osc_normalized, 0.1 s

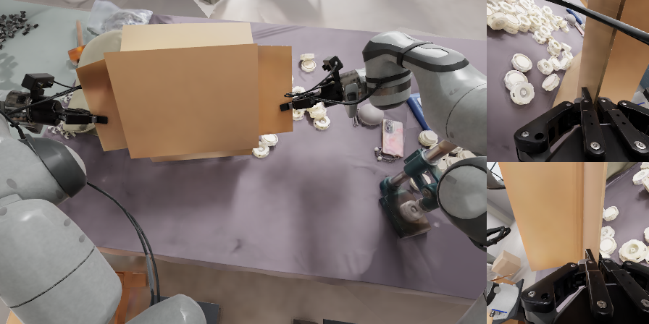R 642 20 227, -21 92 -33, 75 -6 -65, 4. L 526 558 230, 17 -92 -35, -66 -37 65, 4. Camera 127 85 848, 45 5 -89, 12 -99 0

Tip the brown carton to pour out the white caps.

[-0.042, -0.003, 0.134, 0.013, -0.090, 0.002, 1.00, -0.041, -0.004, 0.135, 0.025, -0.091, 0.005, 1.00]
